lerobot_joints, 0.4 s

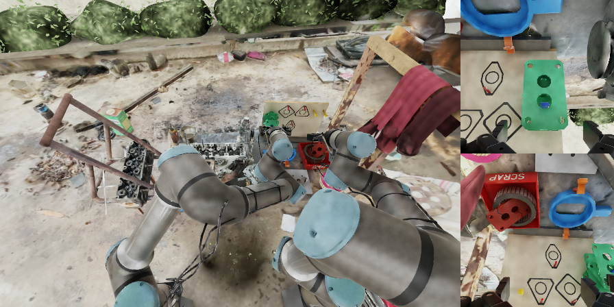R joints 53 -97 131 -170 -66 -22, 558 -420 270, 76 -6 -64, 8 100 0, 84. L joints 30 -47 82 -179 -46 -27, 691 -245 223, 89 -15 -43, 16 99 -1, 88. Camera -43 26 924, 63 -4 -77, -8 -100 -2
{"right_j1.pos": 53.3, "right_j2.pos": -96.9, "right_j3.pos": 131.3, "right_j4.pos": -169.7, "right_j5.pos": -66.4, "right_j6.pos": -21.7, "right_grip.pos": 96, "left_j1.pos": 30.4, "left_j2.pos": -47.3, "left_j3.pos": 82.3, "left_j4.pos": -178.7, "left_j5.pos": -46.1, "left_j6.pos": -27.4, "left_grip.pos": 100}

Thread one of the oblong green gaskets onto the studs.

{"right_j1.pos": 53.3, "right_j2.pos": -96.9, "right_j3.pos": 131.3, "right_j4.pos": -169.7, "right_j5.pos": -66.4, "right_j6.pos": -21.7, "right_grip.pos": 96, "left_j1.pos": 32.1, "left_j2.pos": -43.8, "left_j3.pos": 78.2, "left_j4.pos": -179.0, "left_j5.pos": -47.4, "left_j6.pos": -26.1, "left_grip.pos": 100}
